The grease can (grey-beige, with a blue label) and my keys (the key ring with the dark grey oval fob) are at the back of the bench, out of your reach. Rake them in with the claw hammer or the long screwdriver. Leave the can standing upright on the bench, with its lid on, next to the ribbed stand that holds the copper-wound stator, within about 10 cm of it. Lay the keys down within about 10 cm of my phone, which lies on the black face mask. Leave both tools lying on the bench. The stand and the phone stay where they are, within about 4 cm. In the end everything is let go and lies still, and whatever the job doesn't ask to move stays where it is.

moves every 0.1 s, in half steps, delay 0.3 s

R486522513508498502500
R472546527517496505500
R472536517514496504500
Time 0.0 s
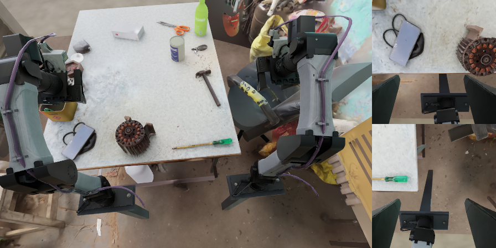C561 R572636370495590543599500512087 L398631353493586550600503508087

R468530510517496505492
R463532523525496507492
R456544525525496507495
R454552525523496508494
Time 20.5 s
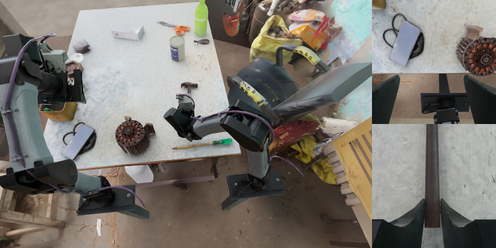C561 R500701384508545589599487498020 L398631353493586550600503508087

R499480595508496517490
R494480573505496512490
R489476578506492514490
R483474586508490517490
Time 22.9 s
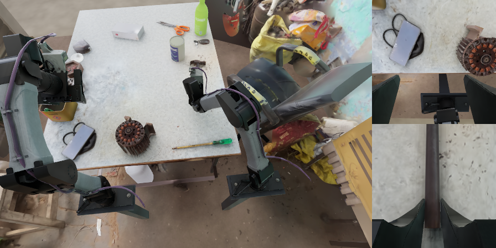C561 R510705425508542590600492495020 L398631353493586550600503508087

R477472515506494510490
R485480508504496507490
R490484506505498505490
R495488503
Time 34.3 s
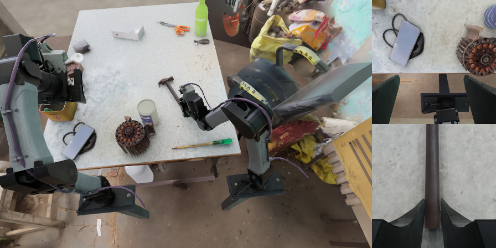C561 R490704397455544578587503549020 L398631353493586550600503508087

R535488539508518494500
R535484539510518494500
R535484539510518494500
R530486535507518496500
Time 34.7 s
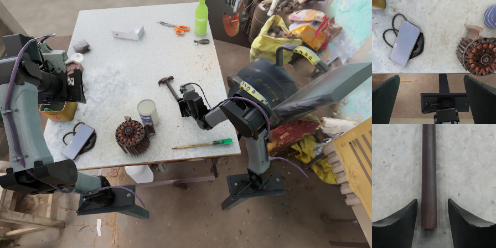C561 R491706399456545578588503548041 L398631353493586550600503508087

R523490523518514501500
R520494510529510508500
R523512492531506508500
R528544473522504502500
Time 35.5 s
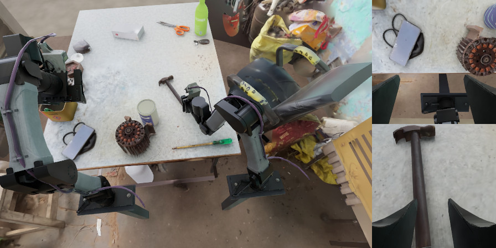C561 R494700406460518590591502540041 L398631353493586550600503508087

R513552475491500489500
R511552474491500489500
R511552474491500489500
R513552475489500489500
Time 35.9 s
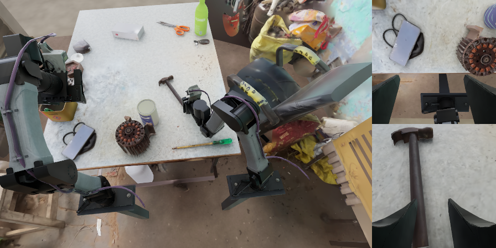C561 R495701406460514591592502540041 L398631353493586550600503508087

R514552473489498489500
R511552474489498489500
R512552472489498489500
R513550475489498489500
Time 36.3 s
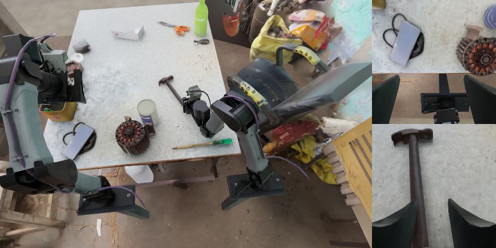C561 R495701406461513591592502540041 L398631353493586550600503508087

R511548476489498489500
R510544480489500489500
R512544480489500489500
R512544480489498489500
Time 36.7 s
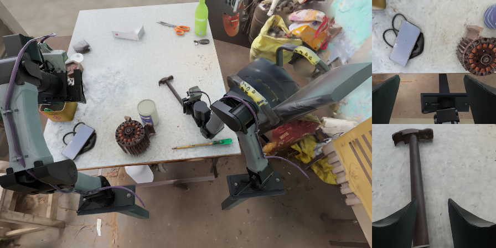C561 R495701406460512591592502540041 L398631353493586550600503508087

R512544480489498489500
R510544480489498489500
R511544482489498489500
R509544482489498489500
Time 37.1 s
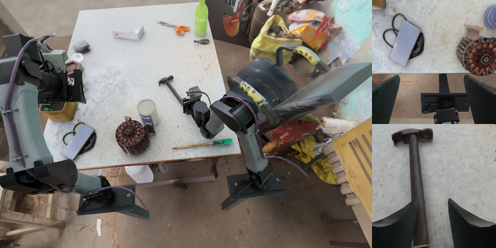C561 R495701405461512591592502539041 L398631353493586550600503508087

R510544480489498489500
R511544482489498489500
R512544480489498489500
R500500500500500500500
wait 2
R501504498
R500492492497496497506
R498480483497494497506
R493478465493482494510
R487478451492472492507
R482488460495472495506
R474478480505478504500
R472476495508482508500
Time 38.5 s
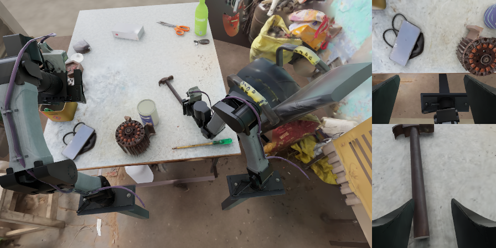C561 R496703402459520589591500542051 L398631353493586550600503508087

R475484499508486508500
R481490503506490508500
R482490503504492507500
R484496504503494505500
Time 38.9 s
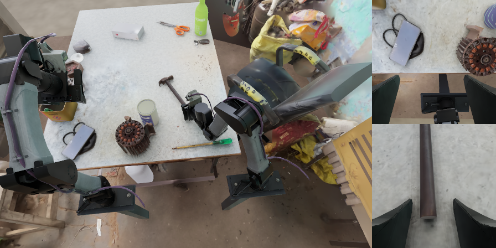C561 R496706398453525585587497549055 L398631353493586550600503508087

R484502504503494505500
R484504504501494504500
R486508505501494504500
R487512503499494502500
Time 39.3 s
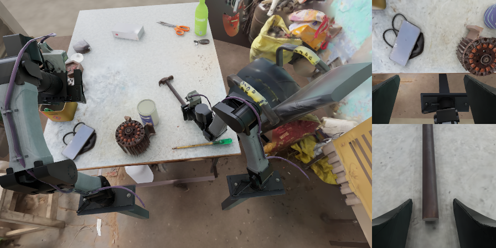C561 R495706398452522585587498550055 L398631353493586550600503508087

R489512501498494501500
R489510501498494501500
R492510500498494501500
R492510500498494501500
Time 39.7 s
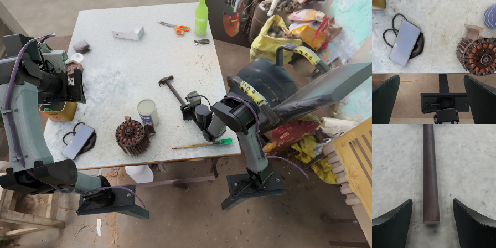C561 R494706399451519585587498550055 L398631353493586550600503508087

R492510500498494499500
R490510499496494499500
R490510499496494499500
R492510500498494501500
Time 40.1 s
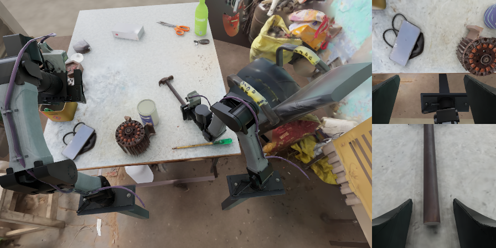C561 R494706399451519585587499550055 L398631353493586550600503508087

R492510500498494501500
R492510498496494499500
R490510497496494499500
R492510498496494499500
R492510500496494499500
R492510500496494499460
R492510498496494499460
R498510499498498499462
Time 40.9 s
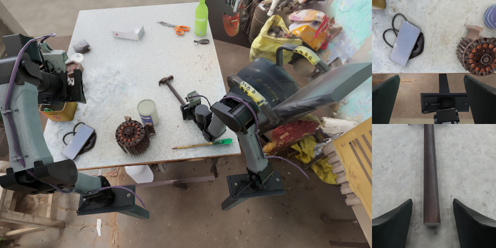C561 R494706399451519585587499550055 L398631353493586550600503508087

R500508500498500499480
R500510500498500499480
R502510501498500499480
R503492511491502495490
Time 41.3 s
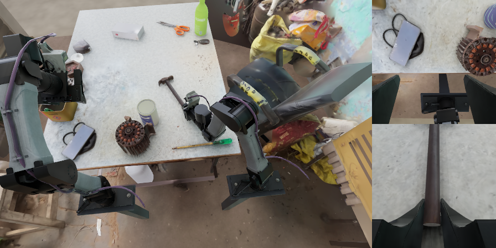C561 R492706398448519584585499553020 L398631353493586550600503508087

R505474520486506492490
R507468543487512494490
R509466565496518501490
R514466591503524505490
R521468605504530507490
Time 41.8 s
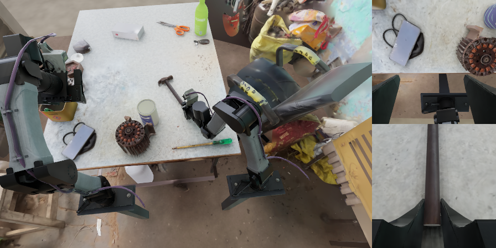C561 R492706399450527582585498552020 L398631353493586550600503508087

R525468604506532508490
R529468607508532508490
R528466609509532507490
R527466605509530507490
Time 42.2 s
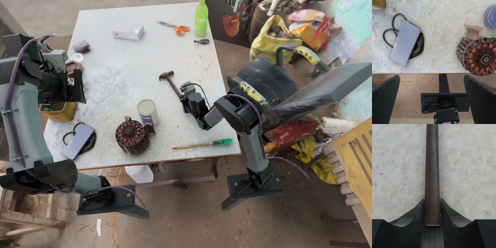C561 R491706409456533584588497547020 L398631353493586550600503508087

R531466606509524505490
R532464608512520503490
R530462604512516503490
R530462604512514501490
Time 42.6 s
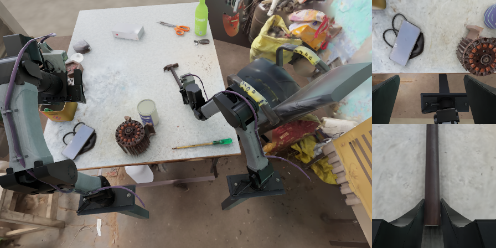C561 R493706422465533588592496538020 L398631353493586550600503508087

R527460605513510499490
R524460600513506497490
R524456600518502488490
R521452603520500481490
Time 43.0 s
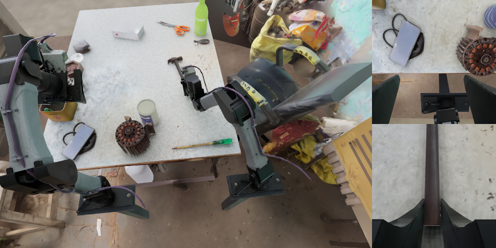C561 R495706436471533590594495532020 L398631353493586550600503508087

R517454581519500484490
R516448577522496479490
R516446579522494471490
R514446568521496477490
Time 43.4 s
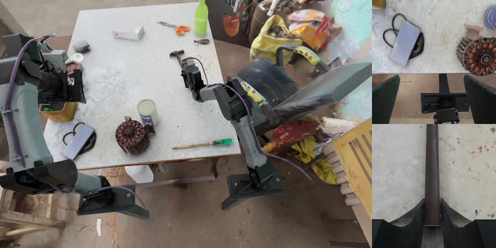C561 R497706449474533591594487532020 L398631353493586550600503508087

R516444564523496477490
R514442562523496477490
R514440564523496477490
R514440556522496481490
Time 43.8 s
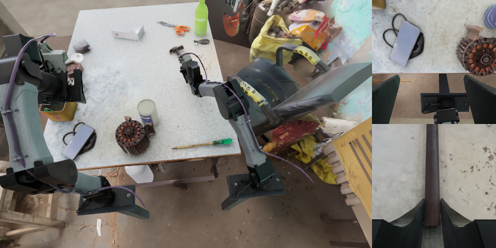C561 R498706457475533591590473535020 L398631353493586550600503508087

R513438549521498485490
R513438545520498489490
R511438544519498491490
R511436542519498493490
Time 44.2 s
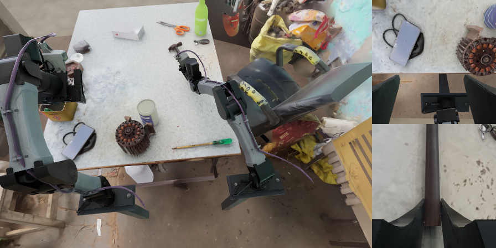C561 R498705463476532591585461536020 L398631353493586550600503508087

R511436542519498493490
R511434542521498493490
R509436536519500497490
R508436531518500501490
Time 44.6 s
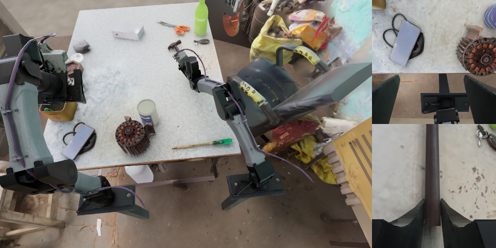C561 R499705466476532591581455537020 L398631353493586550600503508087

R509436527515502504490
R508436525515502506490
R508436525515502506490
R508436525515502506490
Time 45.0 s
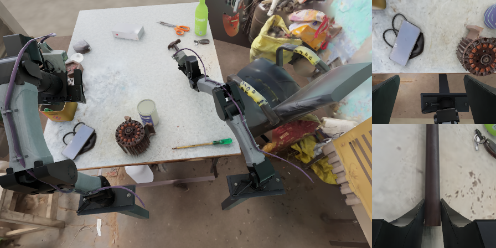C561 R499705468476532592578450538020 L398631353493586550600503508087

R508438523515502506490
R505438520515502506490
R502440517513502506490
R498444514513502506490
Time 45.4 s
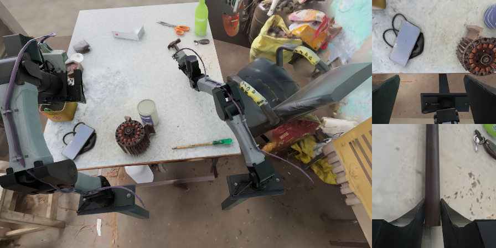C561 R499705469476532592578450538020 L398631353493586550600503508087

R495450509511502507490
R495460505507500506490
R495468503505500504490
R495470503505500504490
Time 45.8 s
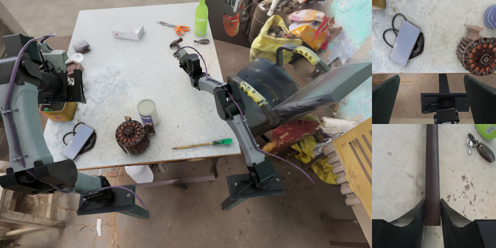C561 R501703471476529593578449536020 L398631353493586550600503508087

R496472501
R498474501
R498476501
R498478501
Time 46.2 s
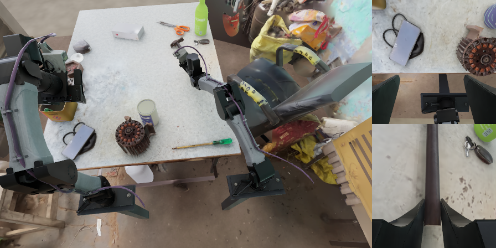C561 R500702471476528593578449535020 L398631353493586550600503508087

R498478499
R498478499
R498480499
R498484499
R498490499
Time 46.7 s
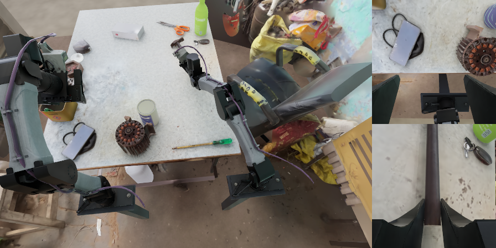C561 R500701471476527593579449535020 L398631353493586550600503508087

hold
R499508498
R499510498
R499510498
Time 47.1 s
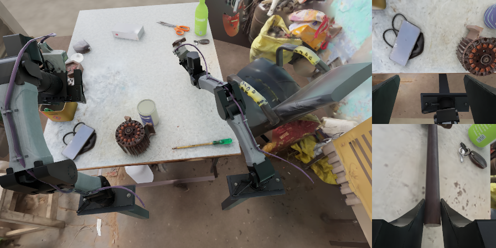C561 R500698472476525594579449534020 L398631353493586550600503508087

R499510498
R499510498
R501510498
R501508498
R501508498
R512502508502498486490
R526496520505496472490
R538488529508496463490
R552488537510496457490
R565498543508502463490
R575514543507508469490
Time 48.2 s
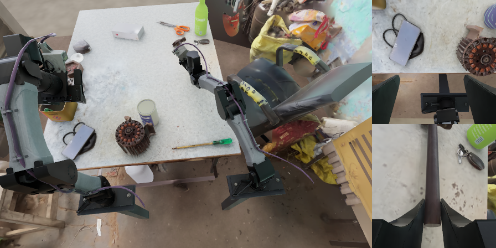C561 R501696472476526594576445535020 L398631353493586550600503508087

R578538542502514476490
R575560537497520481490
R569572529492522485490
R562576523489524493490
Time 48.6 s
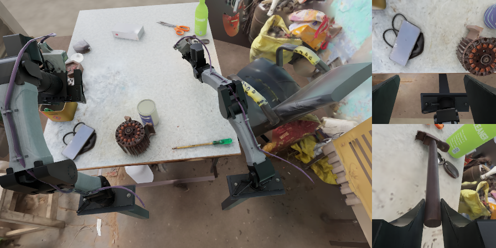C561 R508687478480522595569434530020 L398631353493586550600503508087

R558576516489524503490
R559580512489524511490
R550582507487520525490
R540584505487518534490
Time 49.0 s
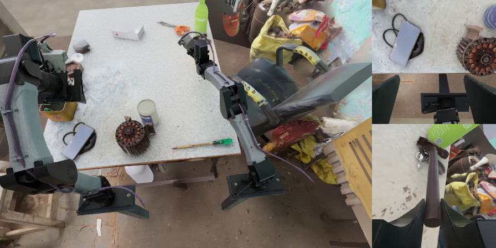C561 R516686482490522597569432523020 L398631353493586550600503508087

R531586502485514541490
R523588500483512545490
R518588497482510545490
R512590493480508542490
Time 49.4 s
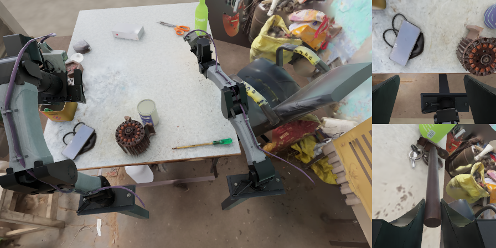C561 R521686484495521598580442517020 L398631353493586550600503508087

R508586479477504531490
R502580469476502520490
R499572465477500515490
R493566471480500511490
